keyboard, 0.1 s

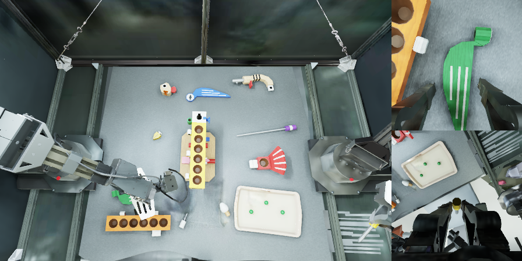R 379 513 -28, -17 96 -23, 84 2 -55, 12. L -206 808 36, -28 96 -2, -34 -8 94, 54. Camera 828, 0 95 32, 100 0 0

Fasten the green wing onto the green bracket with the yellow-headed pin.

R> x12
